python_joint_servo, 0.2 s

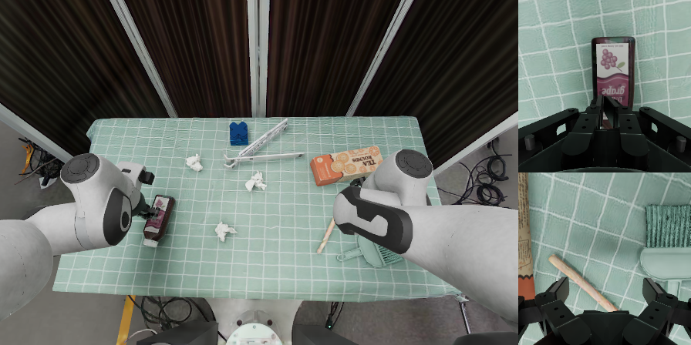R joints -4 7 -2 -148 1 156 21, 443 -297 68, 0 0 -100, -96 -29 0, 85. L joints 19 -1 -8 -155 0 154 -24, 400 326 86, -1 0 -100, -17 -99 0, 5. Camera 200 -11 881, 40 2 -92, 4 -100 0
right.servo_j([-0.065, 0.128, -0.036, -2.584, 0.012, 2.716, 0.374])
right.gripper.move(0.085)
left.servo_j([0.327, -0.011, -0.138, -2.701, -0.003, 2.686, -0.424])
left.gripper.move(0.005)

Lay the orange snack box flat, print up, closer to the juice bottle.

right.servo_j([-0.056, 0.182, -0.033, -2.475, 0.012, 2.653, 0.402])
left.servo_j([0.316, -0.019, -0.149, -2.696, -0.006, 2.672, -0.451])
left.gripper.move(0.000)
